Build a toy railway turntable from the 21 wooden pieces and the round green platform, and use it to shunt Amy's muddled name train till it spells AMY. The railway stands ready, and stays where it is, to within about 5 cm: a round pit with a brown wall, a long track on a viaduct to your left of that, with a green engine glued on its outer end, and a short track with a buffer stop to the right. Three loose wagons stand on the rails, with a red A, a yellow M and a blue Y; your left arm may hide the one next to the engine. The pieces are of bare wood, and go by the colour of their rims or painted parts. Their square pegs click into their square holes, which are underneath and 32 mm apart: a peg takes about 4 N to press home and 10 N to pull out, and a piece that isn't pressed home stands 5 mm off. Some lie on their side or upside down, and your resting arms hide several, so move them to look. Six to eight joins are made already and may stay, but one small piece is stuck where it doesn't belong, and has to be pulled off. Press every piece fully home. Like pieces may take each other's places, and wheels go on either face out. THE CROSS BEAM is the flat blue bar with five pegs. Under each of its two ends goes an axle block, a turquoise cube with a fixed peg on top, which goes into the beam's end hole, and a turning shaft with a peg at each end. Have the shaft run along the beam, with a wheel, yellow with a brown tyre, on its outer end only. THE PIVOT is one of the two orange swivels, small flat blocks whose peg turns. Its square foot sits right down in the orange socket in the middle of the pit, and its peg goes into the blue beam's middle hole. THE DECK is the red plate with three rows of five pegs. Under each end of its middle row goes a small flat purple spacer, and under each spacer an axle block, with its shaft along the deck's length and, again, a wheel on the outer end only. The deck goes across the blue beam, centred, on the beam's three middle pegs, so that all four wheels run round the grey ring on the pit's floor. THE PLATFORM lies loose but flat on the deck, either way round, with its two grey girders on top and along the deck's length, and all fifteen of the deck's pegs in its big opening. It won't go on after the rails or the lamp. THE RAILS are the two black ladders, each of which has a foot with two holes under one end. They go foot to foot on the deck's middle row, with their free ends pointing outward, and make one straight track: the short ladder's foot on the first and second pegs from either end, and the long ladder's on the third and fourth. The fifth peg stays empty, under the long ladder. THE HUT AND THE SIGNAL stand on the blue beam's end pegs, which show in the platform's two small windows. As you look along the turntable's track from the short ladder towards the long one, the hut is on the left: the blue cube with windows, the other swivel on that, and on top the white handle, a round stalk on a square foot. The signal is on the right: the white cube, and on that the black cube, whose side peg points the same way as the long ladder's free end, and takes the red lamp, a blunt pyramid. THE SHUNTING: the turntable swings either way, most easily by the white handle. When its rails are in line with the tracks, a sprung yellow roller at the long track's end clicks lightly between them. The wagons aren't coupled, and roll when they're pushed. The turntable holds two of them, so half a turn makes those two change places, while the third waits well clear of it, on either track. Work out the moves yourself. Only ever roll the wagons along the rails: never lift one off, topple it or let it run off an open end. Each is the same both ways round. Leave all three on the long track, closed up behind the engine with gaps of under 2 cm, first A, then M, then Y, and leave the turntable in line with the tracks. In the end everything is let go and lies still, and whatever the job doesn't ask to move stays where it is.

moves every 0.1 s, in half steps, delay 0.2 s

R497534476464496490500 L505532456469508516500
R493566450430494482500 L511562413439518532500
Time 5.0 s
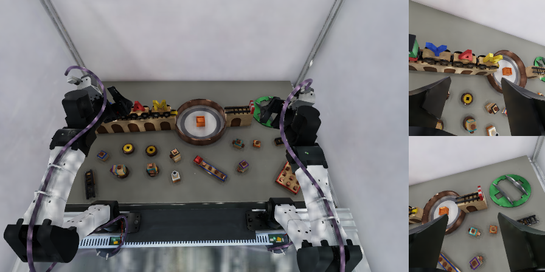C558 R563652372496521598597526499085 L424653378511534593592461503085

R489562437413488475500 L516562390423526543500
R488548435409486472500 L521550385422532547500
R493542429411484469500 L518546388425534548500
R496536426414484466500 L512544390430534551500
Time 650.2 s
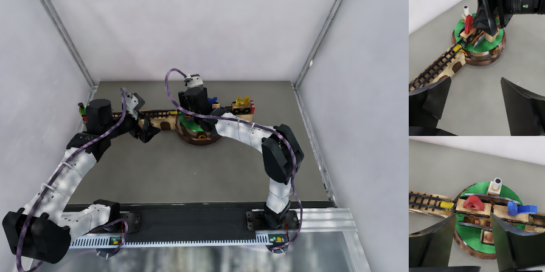C558 R488676401477538590597497526057 L453665368568534565570499428084

hold
R491514524503498501500 L459492471498522501500
R484526549505498503500 L421486441494542502500
R482538558 L398488448500534500500
R477552560503498501500 L414482460507524496500
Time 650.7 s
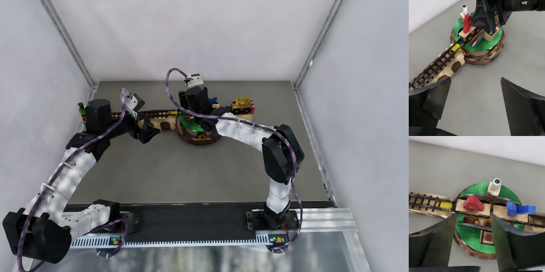C558 R488676402477537590597498526057 L447666367569537563568497427084

R476552545 L469498468506520492500
R475540539500496500500 L496502480500514494500
R475522529501498502491 L509500489499510496500
R477512520501498502491 L508502491497508497500
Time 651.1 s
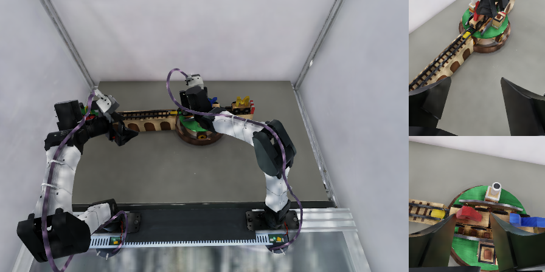C558 R488684409478538590597497525057 L435664364572534561565500424084

R470510511500500500492 L506502494497506497500
R462512506 L506502494497506497500
R449516503 L506500494497506497500
R440526496 L506500494497506497500
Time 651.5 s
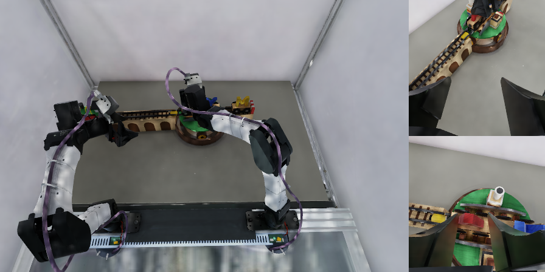C558 R486683412478536590597498525048 L435664363572534560564500423084

R424530490494502495500 L505500496499504496500
R416532486494502495500 L503496497
R407534485492502496500 L502494499
R404536482492502494500 L500494500
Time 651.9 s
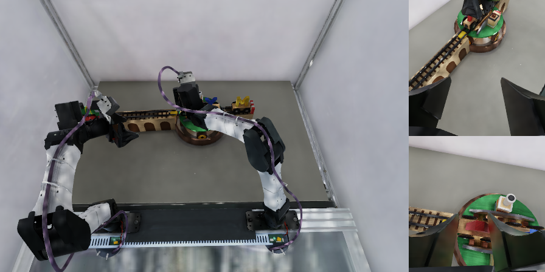C558 R477682413478535591597497525048 L436665363574534558562497422084

R404536482492502494500 L498496501
R406538481492502494500 L498496501
R416540480492502494500 L498496501
R425540481492502496500 L498496501
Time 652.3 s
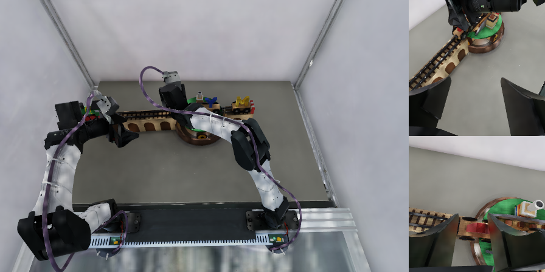C558 R463681412477535591597497525048 L436664363574534558562497422084

R436542482492500496500 L498496501
R443540484492500496500
R454540487494500495500
R462538487494502495500
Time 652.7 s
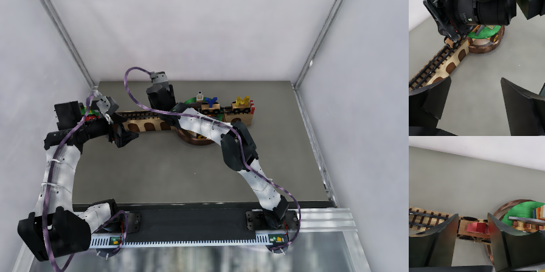C558 R453681411476535590596498526048 L436664363574534558562498422084

R471538486494502495500
R475534487495502497500
R479534488
R481534487
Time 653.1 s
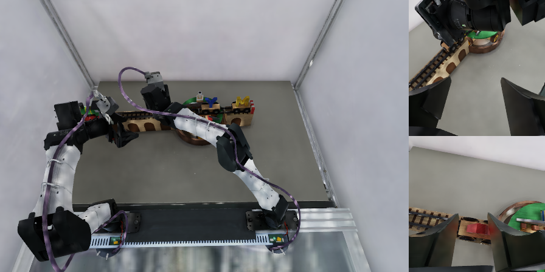C558 R449681411476535590596498526048 L436664363574534558562498422084

R484534488
R484536488
R484536488
R484536488
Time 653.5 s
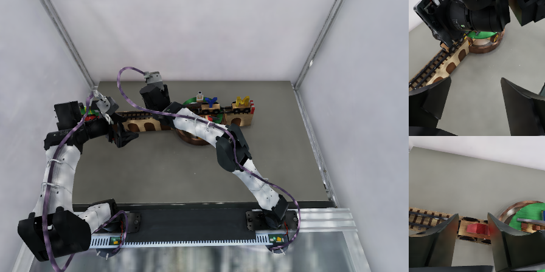C558 R449681411476535590597498526048 L436664363574534558562498422084

R484534488
R488528489
R493518492
hold
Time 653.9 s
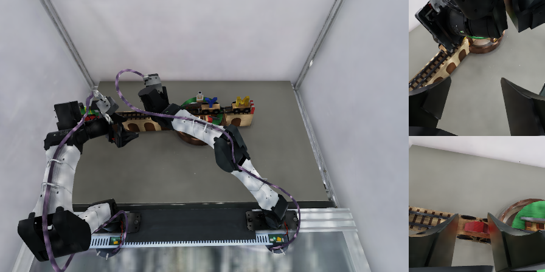C558 R447686410477537590597498526048 L436664363574533558562498422084

R503492503
R504490505
R504490505
R504490505
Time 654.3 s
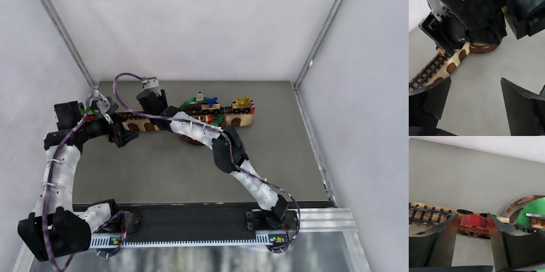C558 R447687409477538590597497526048 L436664363574533558562498422084

R504490505
R504490505
R504492505
R503492503
R503492503
R501492502
R501492502
R500492500
R500492500
R500492500
R500494500
R498492501503498501509
R498492501503500501509
R510482493503500501508
R522472483
R535466470
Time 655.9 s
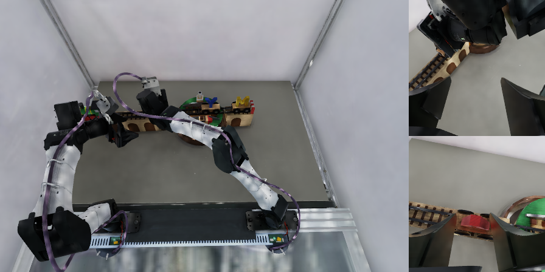C558 R446687409476537590596498526056 L436664363574533558562498422084

R539456465501502497500
R536446453499502498500
R528446443
R554456452493500492500
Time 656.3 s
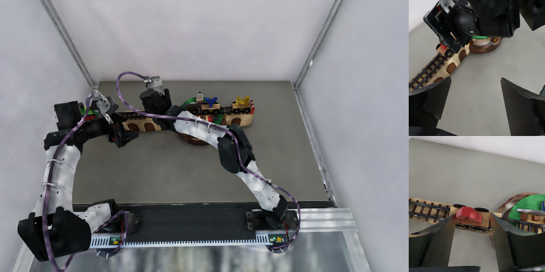C558 R451680405476537590596498526057 L436664363574533558562498422084

R579468463490500486500
R622478494485502484500
R648484517482502483500
R672496535480504483506
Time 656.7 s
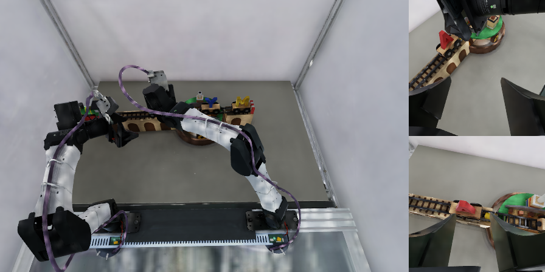C558 R459669399475538589596499528057 L436664363574533558562498422084

R678506535478504482505
R669518519476500482508
R662524508474498483500
R658534497472496486507
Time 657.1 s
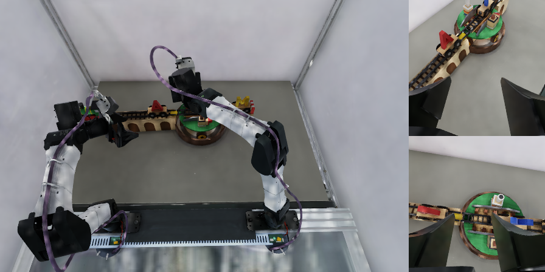C558 R488662408483543588598498520062 L436664363574533558562498422084

R659538493473496487500
R661548486474496491500
R662552481475496493500
R654560475477498494500
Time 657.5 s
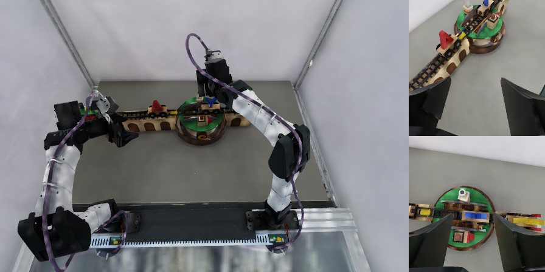C558 R515662410487551585598497517069 L436664363574533558562498422084

R643562474479498498500
R609576479480500498500
R578582488482502497500
R534570494487498498500
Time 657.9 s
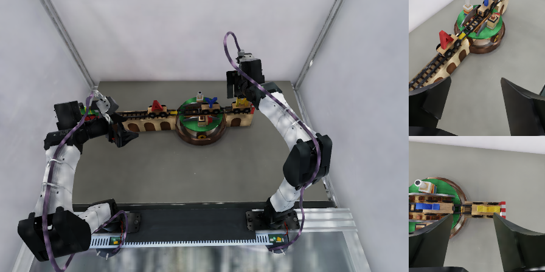C558 R542666408492557582599498511069 L436664363574533558562498422084

R501550497489494499500
R492532500494494500500
R492526500495496497500
R494526500495496497500
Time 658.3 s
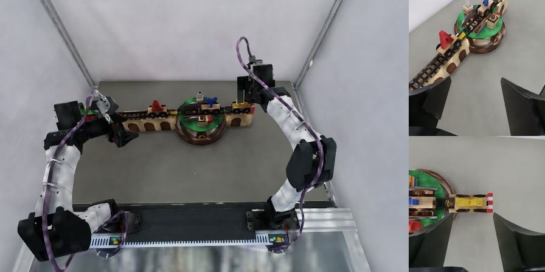C558 R547671407493560580599498510069 L436664363574533558562498422084

R496526501495496497500
R496526501495498497500
R497526499495498497500
R497524499
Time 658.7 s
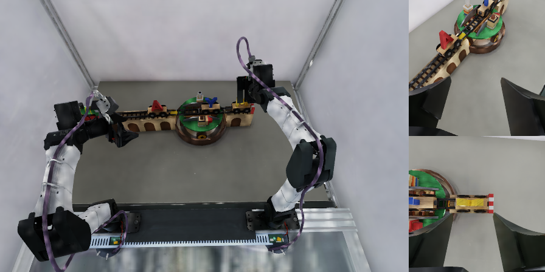C558 R546672407492560580599498511069 L436664363574533558562498422084

R498520501
R498512501
R498504501
hold
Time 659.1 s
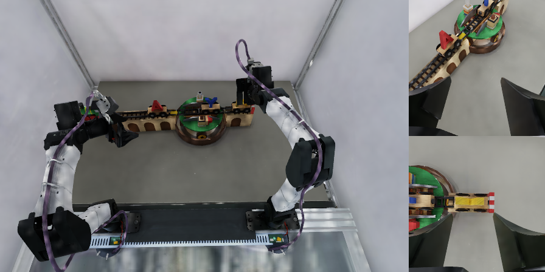C558 R547675407493562578599497511069 L436664363574533558562498422084

R497496499
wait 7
R492514521503500503500
R485530545506498505500
R484544551505498503500
R488558548
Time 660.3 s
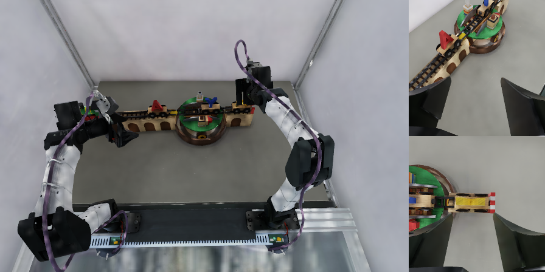C558 R546675409492561579599497512069 L436664363574533558562498422084

R492554536498500501500
R495542531
R496528522501500502491
R498518513501500502491
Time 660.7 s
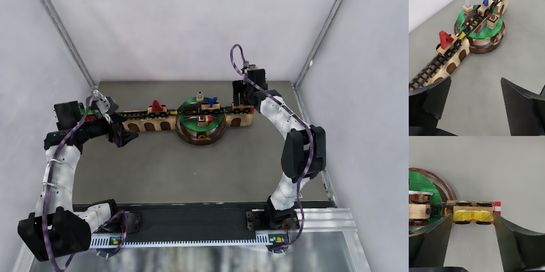C558 R544684414492562578599498512069 L436664363574533558562498422084

R489508505500500500493
R480506502
R465508501498498501500
R454508500
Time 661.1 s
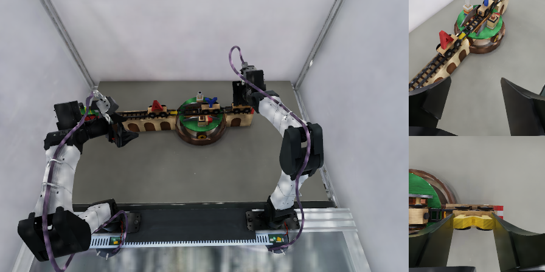C558 R543685415491561578599498513061 L436664363574533558562498422084

R453506502499498503500
R453502504
R463496507
R469490509503504501500
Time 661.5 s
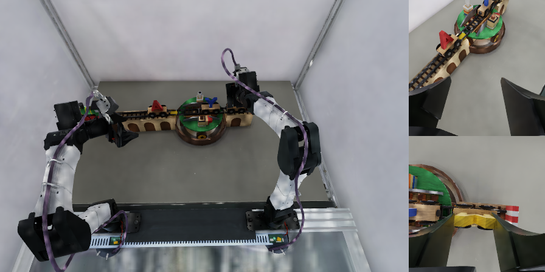C558 R535688414488563577598498518061 L436664363574533558562498422084

R474484512503504503500
R477484513503504503500
R473484513503506503500
R464484511
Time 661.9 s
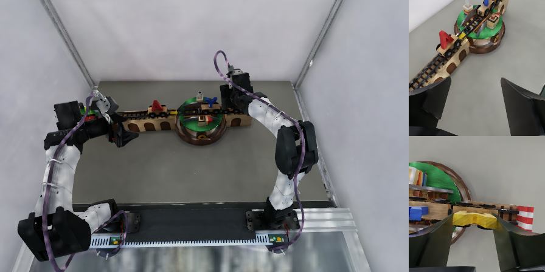C558 R530688413486563576598498519061 L436664363574533558562498422084

R450484507503502501500
R437484505
R434484504501500504500
R441484506
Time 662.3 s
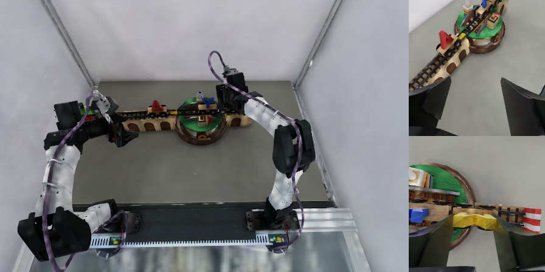C558 R524688413487563577598497520061 L436664363574533558562498422084

R454484506501502504500
R469486508
R477486507
R480486508503504503500
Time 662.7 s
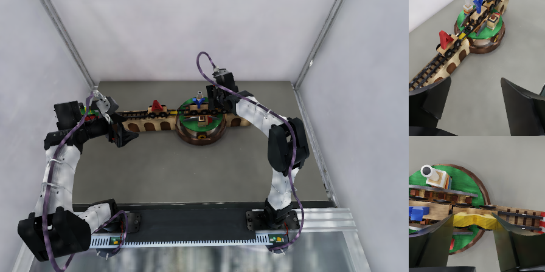C558 R516688412484563576597497523061 L436664363574533558562498422084

R478486509
R475484508
R471484509503500503500
R471484509
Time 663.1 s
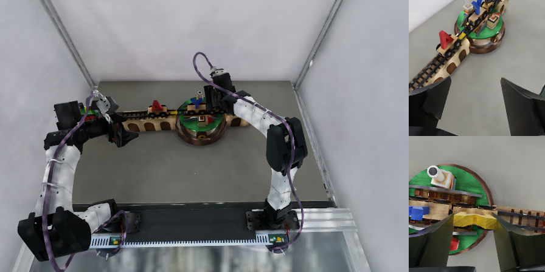C558 R514688412485563576597497522061 L436664363574533558562498422084

R478484509
R484486509
R490486509
R493486511
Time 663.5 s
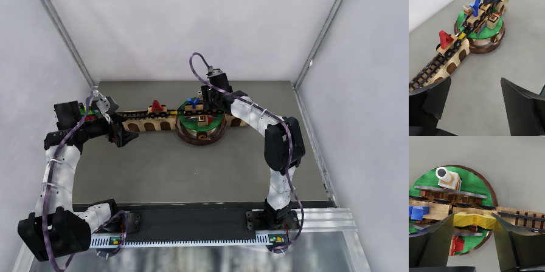C558 R511688412483562576597497524061 L436664363574533558562498422084

R493486511
R493486511
R494486508
R497490503
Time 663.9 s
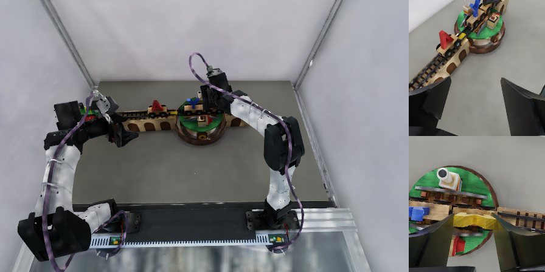C558 R511687413484562576597497523061 L436664363574533558562498422084

R498494501
hold
hold
R489498499
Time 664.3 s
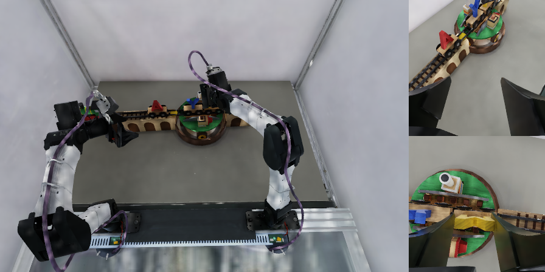C558 R510686413484562577597498522061 L436664363574533558562498422084

R479500498
R474500498
R474500498501496502500
R480502498
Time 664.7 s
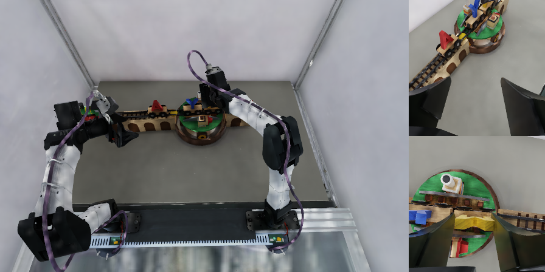C558 R508686413484562577597497522061 L436664363574533558562498422084

R489502499
R494502502
R494502502
R496504501498498501509
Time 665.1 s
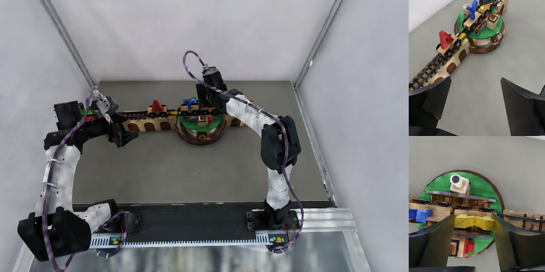C558 R506686413483561577597498523061 L436664363574533558562498422084

R497504499497498499509
R509496489497500499508 L494510500490492501500
R521490479495500497500 L485520500482484502500
R530480468492500496500 L504516534447462506500
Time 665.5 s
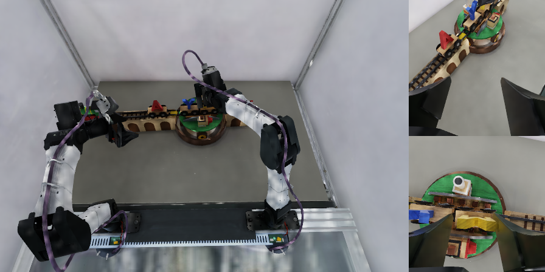C558 R505685413482561577597498524069 L435664363574534558563498422084

R537466457492502496500 L526510565415442510500
R533440446496498499500 L569506596409426516477
R529422437498496501500 L591528606408412522477
R536410426499480504500 L604558587427398529465
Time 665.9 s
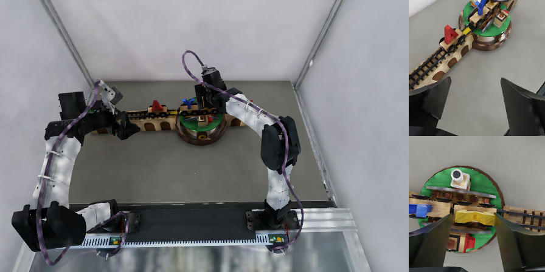C558 R507684410484564575597497524069 L441660372564550559573485433079

R545410415497466509500 L607552574450394534481
R571414405502450512505 L615546561481396533480
R598424396504440513505 L618544556501402531492
R616444389516434512512 L622548542519410528495
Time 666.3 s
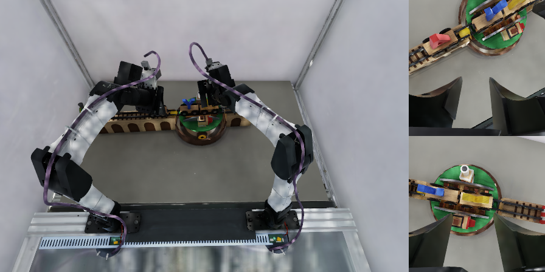C558 R510668400471560574594503534070 L465668386534576556593481469042

R610452382527428513509 L628546534532420523500
R590482365540422513509 L620542517537438518500
R571494359551420516500 L610538504536452514500
R553528375543440512500 L563522499526470509500
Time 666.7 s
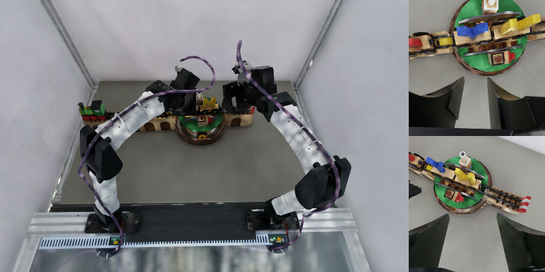C558 R532658385451551571584505554082 L490678390506574567600495497037

R541550397534460508500 L525502501516482505500
R515542439522472504500 L492490502509488503500
R501532468513478502500 L483484507509490503500
R493514490509484501500 L485486507508490504500
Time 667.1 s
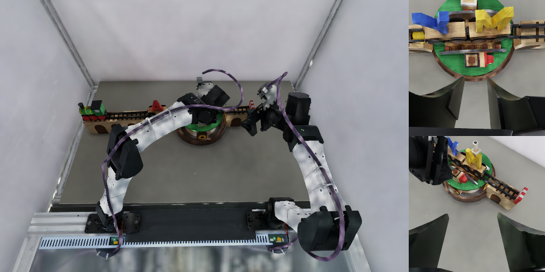C558 R542663368437537568574500568083 L501683388499570572600498503037

R494512495506488500500 L485486507508492504500
R498518494502492499500 L485486505508492504500
R500522494500492500500 L485490505506492505500
R500522494 L486492502505494503500
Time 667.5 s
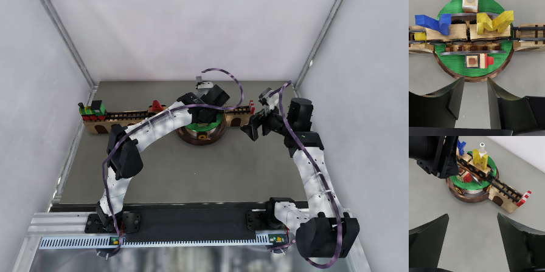C558 R541662368433534567570497571083 L500682388498569573600498504037

R501514496 L490494501
R499506496 L494494500
R499500498 L497496497
R500500500 L497496497
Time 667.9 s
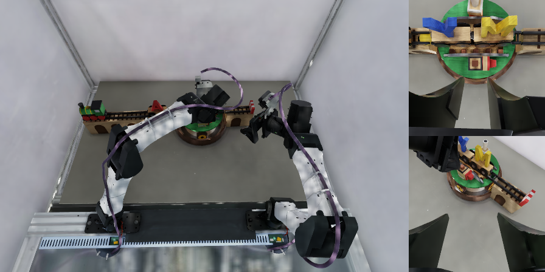C558 R541665367432534564568498573083 L499682389495567574600499507037

L499498496
L499498496
L499498496
L499498496
L499496498
L501496497
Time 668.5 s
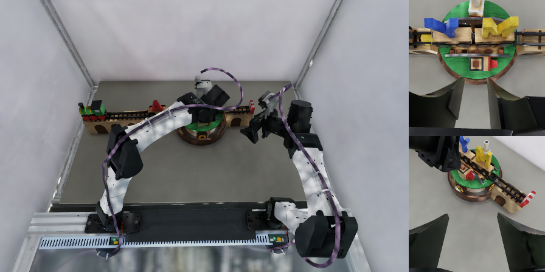C558 R541665367431534564568497574083 L499682389495567574600499507037

hold
hold
hold
hold
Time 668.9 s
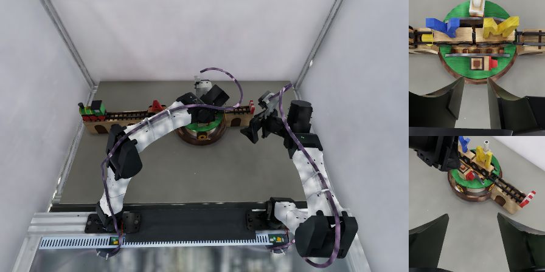C558 R541665367431534564568497574083 L498681389495567574600499507037

L505514515501500497500
L507526529503498495500
L509530531
L507536536
L508542533
L511548530
L512548526
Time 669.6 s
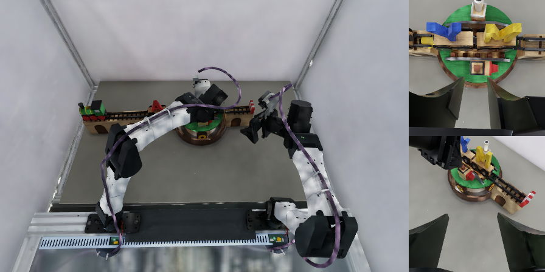C558 R541665367431534564568497574083 L498683392495566575599497510037

L513546523
L512552519495504504500
L510554518494504506500
L510554518494504506500
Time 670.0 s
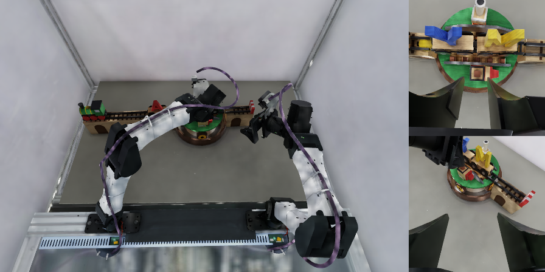C558 R542665367432534565568497573083 L497684394495565576599495511037

L511550515495506504500
L510544514495506504500
L509540510495504504500
L509536508495504504492
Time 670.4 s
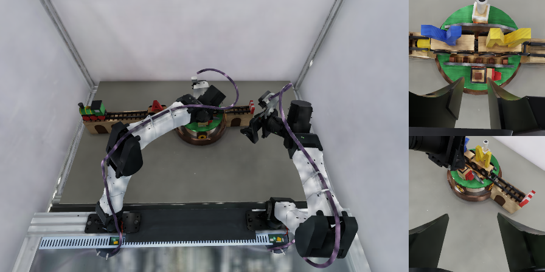C558 R542665367432534565568497573083 L497687395494566575599496511037

L509536508495504504492
L509536508495504504494
L509536508495504504500
L509536508495504504500
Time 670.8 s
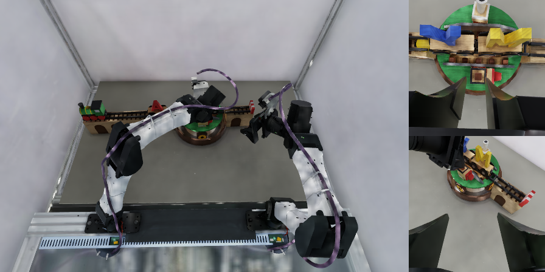C558 R542665367432534565568498573083 L497687395494566575599496511029

L509534508497504503500
L508524506497504503491
L506510505500502500491
L503500501500502500473
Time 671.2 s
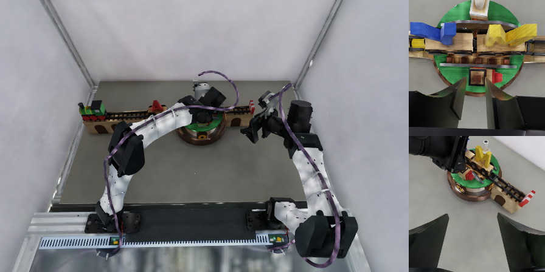C558 R542665367432534565568498573083 L498692395494567574600499510027

L500498500500500500479
L500498500500500500487
L498498501500500500487
L500498500500500500487
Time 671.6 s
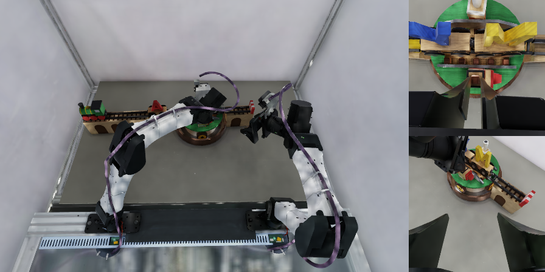C558 R542665367432534565568498573083 L498692396495567574600498509014

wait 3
L503498503502504499490
L508500504501510497490
L508498506503518497490
L506496506503526497490
L504496507505538494490
L504494507505548494490
L502496506505558496490
